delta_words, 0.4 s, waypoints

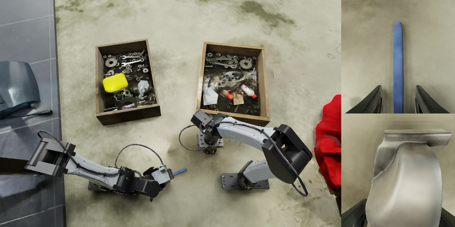R 158 884 285, 2 100 1, 100 -2 6, 63. L -39 898 142, 64 71 29, 40 1 -92, 37. Camera 916, -2 89 46, 100 2 0

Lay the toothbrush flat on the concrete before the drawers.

R left 1 away 3 tipnear 1 tipleft 1 open 1 L down 3 tipaway 0 close 1
